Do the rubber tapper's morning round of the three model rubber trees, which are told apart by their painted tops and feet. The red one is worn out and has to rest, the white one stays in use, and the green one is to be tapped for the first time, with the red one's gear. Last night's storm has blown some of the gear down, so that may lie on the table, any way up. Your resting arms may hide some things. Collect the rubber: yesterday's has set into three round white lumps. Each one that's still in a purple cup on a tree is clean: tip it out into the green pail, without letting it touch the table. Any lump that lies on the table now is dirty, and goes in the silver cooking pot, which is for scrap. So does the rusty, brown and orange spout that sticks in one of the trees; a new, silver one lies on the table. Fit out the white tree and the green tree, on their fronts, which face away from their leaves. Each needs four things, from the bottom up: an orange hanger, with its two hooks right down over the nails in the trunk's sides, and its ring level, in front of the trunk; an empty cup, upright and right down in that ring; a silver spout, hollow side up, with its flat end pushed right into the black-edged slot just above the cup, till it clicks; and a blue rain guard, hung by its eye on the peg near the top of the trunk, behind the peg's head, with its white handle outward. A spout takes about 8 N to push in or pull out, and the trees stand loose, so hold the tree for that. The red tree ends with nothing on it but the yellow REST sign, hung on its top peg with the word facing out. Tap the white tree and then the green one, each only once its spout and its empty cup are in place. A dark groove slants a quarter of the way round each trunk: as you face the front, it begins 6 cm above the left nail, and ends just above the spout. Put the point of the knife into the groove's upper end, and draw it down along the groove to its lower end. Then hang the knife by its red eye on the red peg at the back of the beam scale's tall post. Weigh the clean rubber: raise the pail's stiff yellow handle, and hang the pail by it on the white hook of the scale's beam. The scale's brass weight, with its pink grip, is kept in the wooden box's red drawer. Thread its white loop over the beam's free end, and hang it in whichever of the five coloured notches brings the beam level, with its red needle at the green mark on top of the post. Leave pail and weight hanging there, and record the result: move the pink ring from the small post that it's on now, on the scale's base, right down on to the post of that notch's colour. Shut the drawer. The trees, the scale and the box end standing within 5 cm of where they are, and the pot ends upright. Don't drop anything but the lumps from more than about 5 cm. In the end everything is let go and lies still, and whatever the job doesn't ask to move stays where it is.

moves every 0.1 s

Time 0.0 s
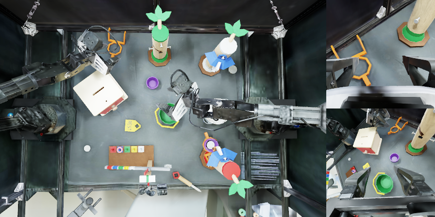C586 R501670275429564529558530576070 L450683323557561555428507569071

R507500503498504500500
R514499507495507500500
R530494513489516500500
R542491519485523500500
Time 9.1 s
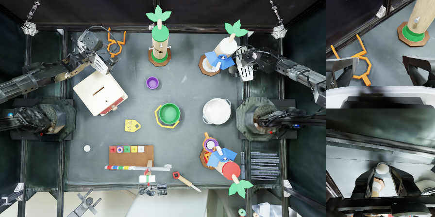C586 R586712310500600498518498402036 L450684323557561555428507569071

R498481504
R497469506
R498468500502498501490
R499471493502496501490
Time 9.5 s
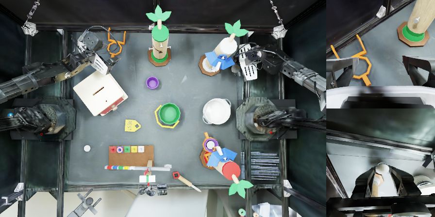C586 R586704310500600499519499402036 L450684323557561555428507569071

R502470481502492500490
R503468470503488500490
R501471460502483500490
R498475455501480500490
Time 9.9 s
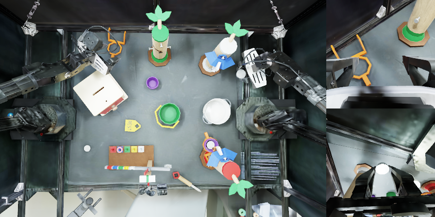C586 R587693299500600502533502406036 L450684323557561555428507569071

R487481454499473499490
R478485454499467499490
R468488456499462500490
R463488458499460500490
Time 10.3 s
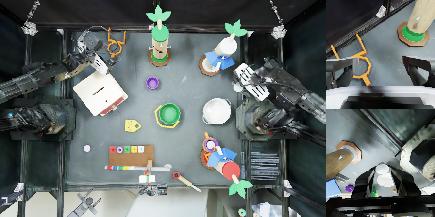C586 R580688283500600501568501427036 L450684323557561555428507569071

R463490458498460500490
R462491458499459500490
R464492460500461501490
R467494460500462501490
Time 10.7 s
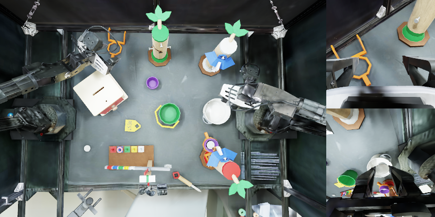C586 R569686269500600499595499468036 L450684323557561555428507569071

R473496468501468500490
R479499475501474500490
R486501485502482500490
R490501491501489500490
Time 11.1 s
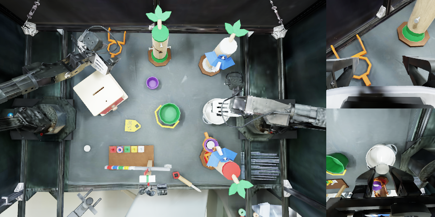C586 R565687261502600499600498497036 L450684323557561555428507569071

R492499497501494501490
R494498499501497501490
R494497500
R494497500
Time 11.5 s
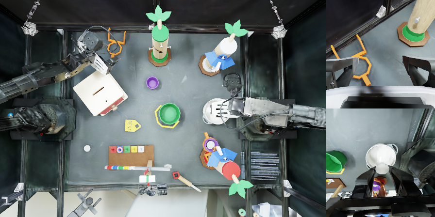C586 R564687260503600500600497500036 L450684323557561555428507569071

R494497500
R494497500
R495497500
R494497500
R495497500
R495497500
R494497500
R495497500
R495497500
R495497500
R495497500
R495497500
R494497500
R495498500
R497498500
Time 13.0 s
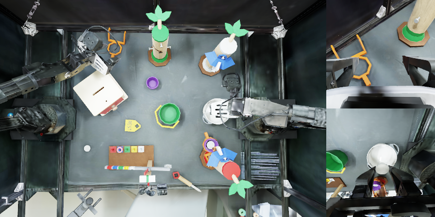C586 R564687260502600500600498501036 L450684323557561555427507569071

R498499500
R498499501
R498499500
R498498500
hold
R498499500
R500509501 L503498491500504502500
R503518502499501499490 L505496482501507503500
R505530503 L513487462502516507500
R506537503 L518480446504524509500
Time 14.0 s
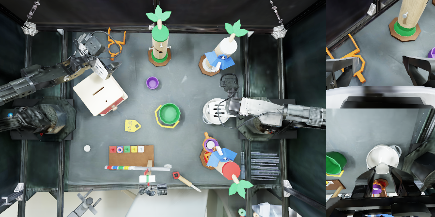C586 R563693261502600500600498501036 L453681315560564548436502577071

R505529502499501499516 L518480427505532513495
R504519501499501499516 L516480417506537515495
R504510500499501499511 L508486414508540517500
R504506499 L502494415510541518500
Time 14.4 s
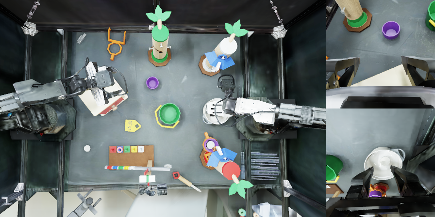C586 R563699261502600500600498500051 L457677287563574525477486596067

R505503499 L490506421511541519500
R505502499 L481515425512542520500
R502491500500500500500 L472520431511541520500
R500480500 L465526434511541521500
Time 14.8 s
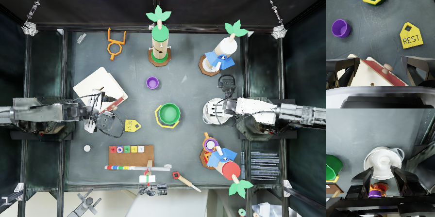C586 R564697261502600500600498500051 L452681260552585506533474591067

R498468501 L458529438511541522500
R497460501 L452531441511541523500
R499466501 L447531444510541523500
R499474501 L443531447510541523500
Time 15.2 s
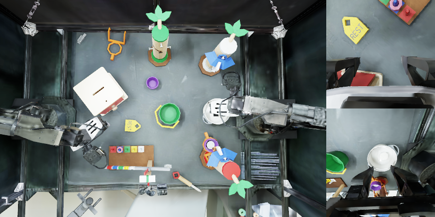C586 R563686261502600500600498500051 L437690239529596496579479558067

R499486501 L442529453509539521500
R499493501 L442526457509538520500
R499496501 L451522467507532516500
R499497501 L460518474506527513500
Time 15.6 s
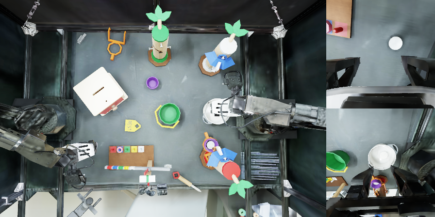C586 R563684261502600500600498500051 L420697223507600497598494516067

R500499500 L473513485504517509500
R500500500500499500500 L482509491503511506500
L490505496502506504500
L494503500502502502500
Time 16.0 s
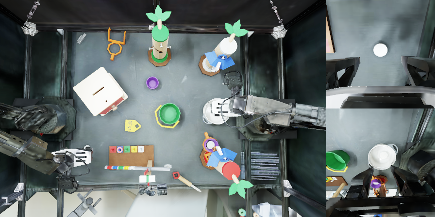C586 R563684261502600500600498500051 L415700220501600499600499504067

L497502500
L497502501
L498501501
L498502502
L498501501
L498501501
L498501501
L498501502
L498501501
L498501501
L498501501
L498501501
L498501501
hold
L498501501
L498501501
L498501501
L498502501
L498502501
L498501501
L498501501
L498501501
hold
L497510503
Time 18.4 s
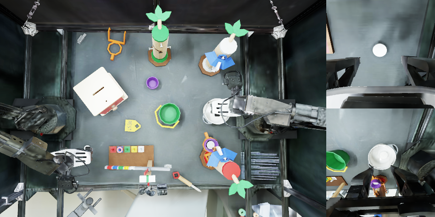C586 R563684261502600500600498501051 L415700220501600499600499503067

L498519505501499502500
L496527507502499503500
L496530507502499503500
L496525506
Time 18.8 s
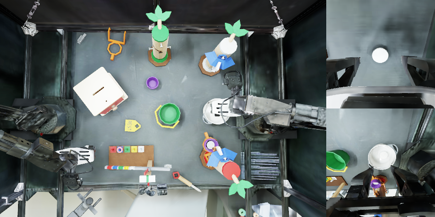C586 R563684261502600500600498501051 L415708220500600499600500503067

L496520504
L496512505
L496507505
L496504505
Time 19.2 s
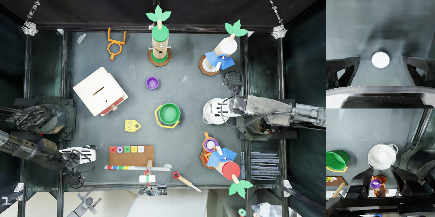C586 R563684261502600500600498501051 L415711220500600499600500503067

L495504505
L495503505
L496503505
L496503505
L496503505
L495503505
L495503505
L496503505
L496503505
L495503506
L496503504
L495503505
L496503505
L495503505
L496503505
L496502504
L496502505
L496503505
L495503505
L495503505
L495503505
L496503505
R496494505502502503500 L497502504501500501460
R492488510503503506500 L498501502500500501460
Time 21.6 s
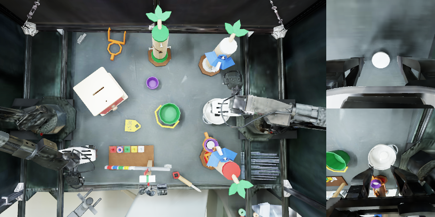C586 R563683262501600500600499500051 L415711220500600499600500503043

R482472522506506513500 L498501502500500501462
R474458531509509519500 L497501503501500501481
R469443540511511525500 L498501503501500501488
R466434545512512529500 L498501503501499501489
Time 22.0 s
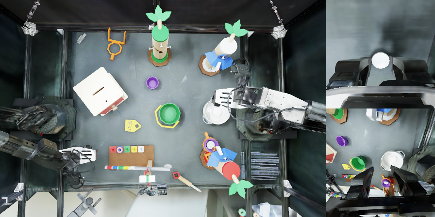C586 R554669272479597511597522490051 L415711220500600499600500503026

R466427547513512531500 L497501503501499501489
R468424547514512531500 L498502503
R471425543514510529500 L498501503
R474428540513508527500 L498501503
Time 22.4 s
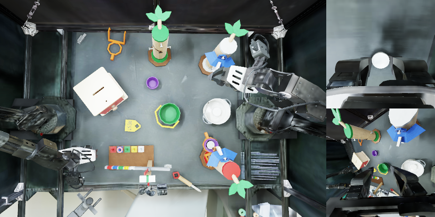C586 R543646288450582529581556483051 L415711220500600499600500503026

R479439533511507522500 L498497502
R483449527509505518500 L499492501500500500490
R488464518507503513500 L500481500
R491475513505502509500 L500472499
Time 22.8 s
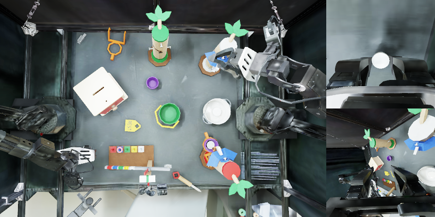C586 R538631296438567540568572484051 L415707220500600499600500503026

R494485507503501505500 L508473500499498499490
R496491503502500503500 L515480502499496498490
R498494501 L535482507497490495490
R499493502 L552481510496486492490
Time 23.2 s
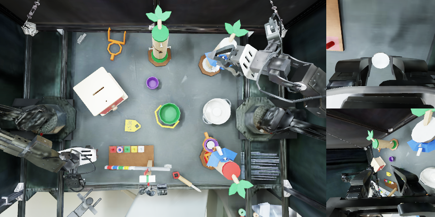C586 R537629297437566541566573485051 L423700221505600497599496511026

R499495500 L569479515495482490490
R499496499 L579479518494480489490
R499496500 L583482522493479489490
R499496499 L584485524493479489490
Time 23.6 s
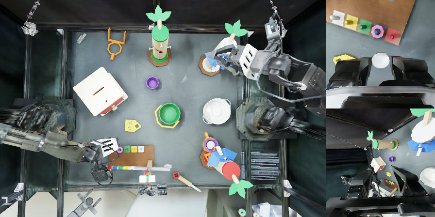C586 R537629297437566541566573485051 L450693228520598492592484535026

R499496500 L585486525492479489490
R499496499 L585487526491480489490
R499496499 L585488526490479488490
R499496500 L586488526490479488490
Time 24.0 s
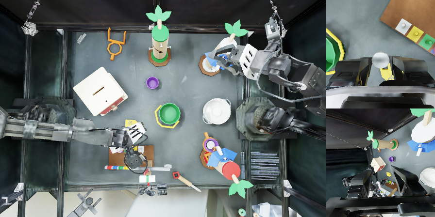C586 R537629297437566541566573485051 L479689237535593489578478559026

R499497499 L586489525489480488490
R499496499 L587487525489480487490
R499496499 L587488525487480487490
R499496500 L588486525487480486490
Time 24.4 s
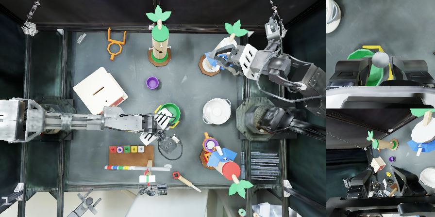C586 R537629297437566541566573485051 L509687246550586488558477578026

R499496500 L586486525486481486490
R499497499 L586485525485481485490
R499496499 L581486525485482484490
R499496499 L578484524484483484490
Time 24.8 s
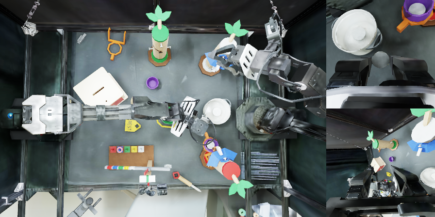C586 R537629297437566541566573485051 L538687254566574487536484592026

R500496500 L569485521485485485490
R499496499 L561486520485487485490
R499496499 L548486515487489487490
R499496500 L538486513489491489490
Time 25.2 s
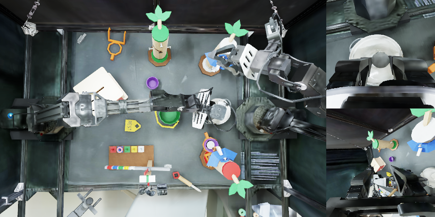C586 R537629297437566541566573485051 L558688260577562487520496598026

R500496500 L526487509493494492490
R499497500 L517487505495496494490
R499497499 L510485504497498495490
R499498499 L506484503498499496490
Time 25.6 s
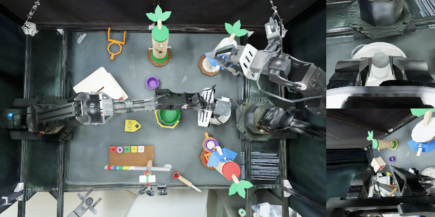C586 R537629297437565541566574485051 L563689261580559486516501599026

R500497500 L504482503499499496490
R500496499 L503482503500499497490
R500497499 L502483503
R500497500 L502482503500500497490
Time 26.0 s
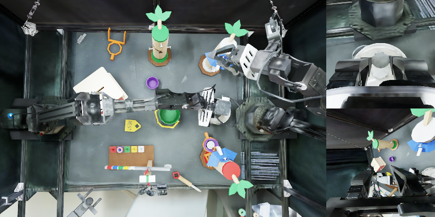C586 R537629297437565541566574485051 L563689262580559487516501599026

R499497500 L502482502500500497490
R500497500 L502482502
R499498499 L502484503
R500497500 L502482503500500497490
R500497500 L502483503
R500497500 L502482503500499497490
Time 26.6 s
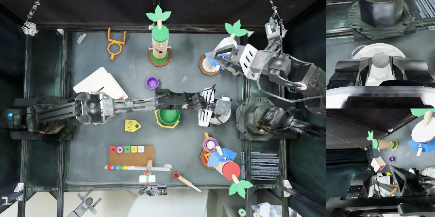C586 R537629297436565541566574485051 L563689262580558486516501599026

R500498500 L502482504500499497490
R500497500 L502483503
R500497500 L502483503
R500497500 L502482503500500497490
R500497500 L502483502
R500497500 L502482503500499497490
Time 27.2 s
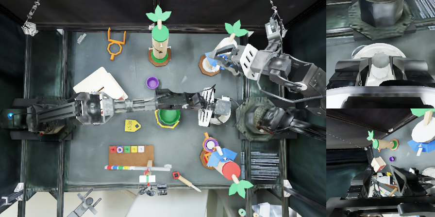C586 R537629297436565541566574485051 L563689262580559486516501599026

R500498500 L502482502500500497490
R500498499 L502482503500500497490
R500498500 L502483503
R499498500 L502482502500500497490
L502482503500500497490
L502483502
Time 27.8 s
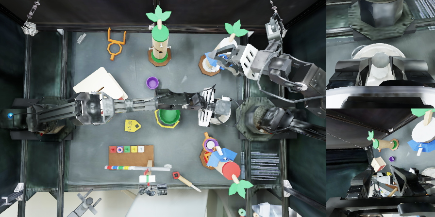C586 R537629297436565541566574485051 L563689261580558486516502599026

R499498500 L502483504
R500499500 L501494503501500498490
L499506505
L499517505
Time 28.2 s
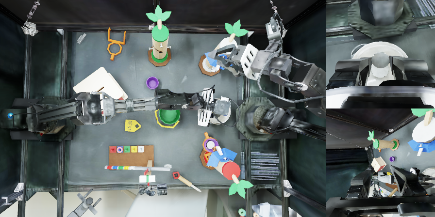C586 R537629297436565541565574485051 L563692262580558486516501599026

L498525506500500500490
L499519507500499500515
L500506506500499499515
L500498505500499498511
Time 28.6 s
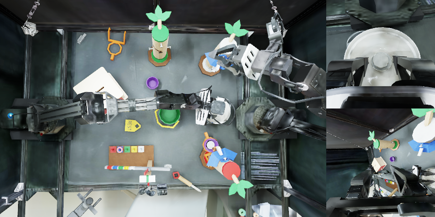C586 R537628297436564542565575485051 L563700263580559486516501599039

R500502499 L500494503
R500502499 L500494503
L499493502
L501479502500500498500
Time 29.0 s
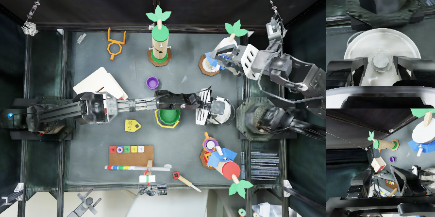C586 R537629297436564542565574486051 L563700263580558487516501599040

L503463501500500497500
R499503497500497497500 L502449501500500497500
R499507494501493495500 L502435501500500496500
R498515485503483490500 L504427498502501494500
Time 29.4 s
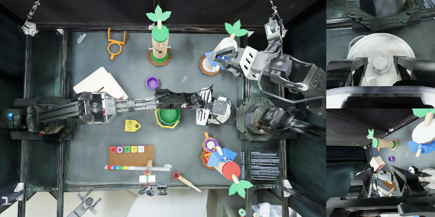C586 R537630296436566539569572492051 L562694263579560486516501599040

R499522478505475485500 L504427494503502493500
R499527473506468483500 L503426481510504491500
R499528469506464483500 L504422468517507489500
R500527467506461486489 L503413445524512487460
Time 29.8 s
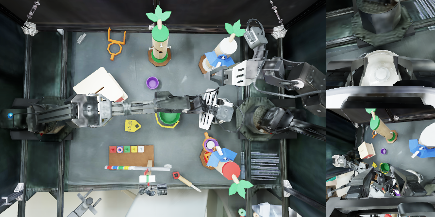C586 R538638286438576520577555532049 L563680258581558491521486597033

R500526467506459488489 L501407430528514485460
R501526467505458491493 L497406426529514483474
R501526466504457492500 L494406426529513482494
R501525466502457495500 L491411431528511481500
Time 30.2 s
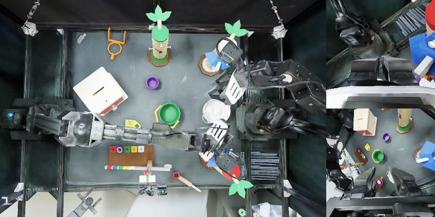C586 R538647276444583495553540575040 L563660233587549496532450580000

R502525465501456497500 L488414435528509481500
R503523465499456501500 L488435443525507483500
R504523464497456502500 L490452451522506486500
R505522464495456505500 L493466469516504489500
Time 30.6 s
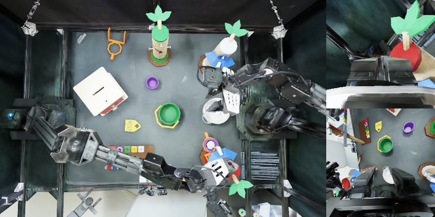C586 R539656265455583467502538593040 L561647212593537500531424557000

R506522463493456506500 L495475483510502492500
R507521463491456509500 L498483496505500495500
R509521463490456510500 L498486500501500497500
R511520464488458511500 L498490500
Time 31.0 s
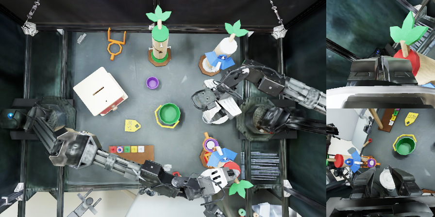C586 R541665254473576441448540575040 L560644210594533501528419551000

R511519464486459512500 L498489500
R513519465484460514500 L498488503499499499500
R514518465482460516500 L498485505
R515516466481462517500 L498485504
